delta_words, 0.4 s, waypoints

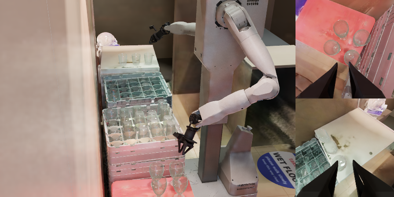R 30 983 3022, -66 69 30, 47 7 88, 39. L 199 1248 1776, -39 87 -31, -53 6 84, 30. Base. Camera 1381, 0 45 89, 100 0 0

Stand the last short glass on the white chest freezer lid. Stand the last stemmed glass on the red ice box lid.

R right 14 up 6 near 7 tipnear 1 tipright 1 open 1 L right 11 up 14 away 12 tipaway 1 cw 1 open 2 B500500500
